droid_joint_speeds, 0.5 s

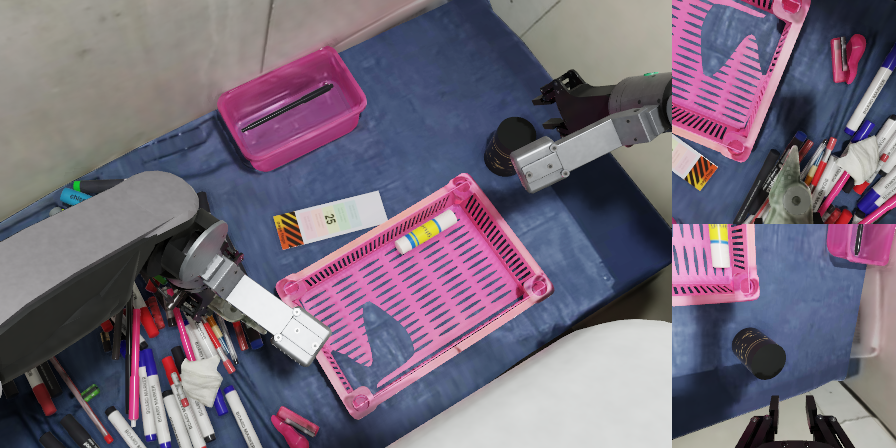R joints -51 58 33 -124 -27 14 52, 341 -396 168, 53 0 -85, 85 -1 53, 25. L joints -95 23 125 -98 -1 6 -54, 377 56 116, 8 -4 -100, -39 92 -7, 48. Camera 124 51 900, 30 -19 -94, -54 -84 0

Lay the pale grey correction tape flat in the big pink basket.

[0.00, 0.00, 0.00, 0.00, 0.00, 0.00, 0.00, 0.67, 0.23, -0.01, -0.23, -0.26, -0.13, 1.01, 0.13, 0.51]
